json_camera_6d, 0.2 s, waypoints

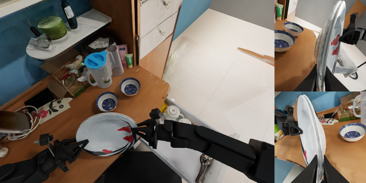R -11 143 467, -95 -3 30, 26 -58 77, 10. L -198 187 460, 81 -41 42, 56 35 -75, 12. Base. Camera 646, -2 -50 -86
{"right": {"position": [-0.011, 0.143, 0.467], "rotation": [-0.153, -0.815, -0.558, 0.259, -0.578, 0.774], "gripper": 0.010}, "left": {"position": [-0.198, 0.187, 0.460], "rotation": [-0.165, -0.842, -0.514, 0.564, 0.347, -0.749], "gripper": 0.012}, "base": [0.000, 0.000, 0.000]}

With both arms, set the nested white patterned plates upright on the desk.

{"right": {"position": [-0.025, 0.148, 0.478], "rotation": [-0.176, -0.882, -0.437, 0.271, -0.470, 0.840], "gripper": 0.000}, "left": {"position": [-0.212, 0.193, 0.470], "rotation": [-0.187, -0.900, -0.393, 0.547, 0.236, -0.803], "gripper": 0.000}, "base": [0.000, 0.000, 0.000]}
